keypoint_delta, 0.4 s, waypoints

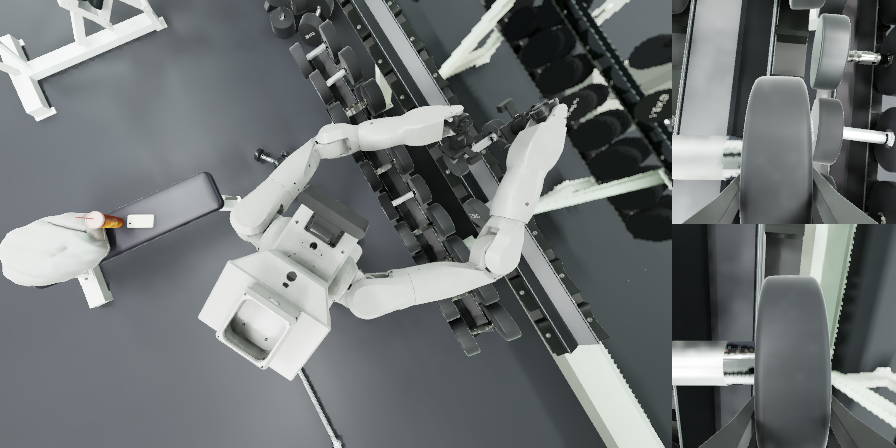R 676 776 435, 17 95 26, 79 -29 53, 34. L 521 830 355, 50 83 -26, -79 30 -53, 34. Base. Camera 1708, 4 99 10, 100 -4 0

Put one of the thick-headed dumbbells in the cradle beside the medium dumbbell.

R501497499527491517474511481 L500500499527489518474510482 B501500490
